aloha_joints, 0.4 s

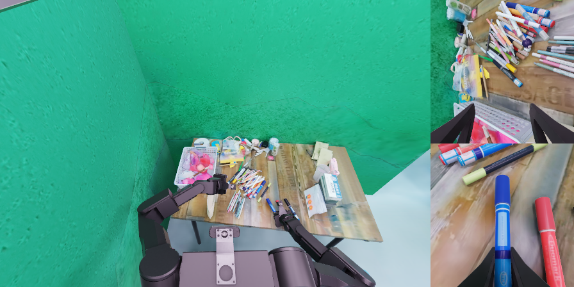R joints 2 54 29 -104 -48 -11 28, 376 -317 25, 68 21 -70, 31 -95 2, 16. L joints 57 -23 -66 95 16 -32 -50, 496 -25 189, 57 -48 -67, -73 8 -68, 59. Camera -128 11 1171, 69 1 -73, -1 -100 -3
[0.994, -0.402, -1.149, 1.665, 0.280, -0.560, -0.872, 0.59, 0.043, 0.939, 0.509, -1.815, -0.832, -0.194, 0.493, 0.16]

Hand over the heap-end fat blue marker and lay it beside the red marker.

[0.994, -0.413, -1.140, 1.673, 0.289, -0.562, -0.875, 0.60, 0.045, 0.927, 0.519, -1.798, -0.831, -0.189, 0.490, 0.00]
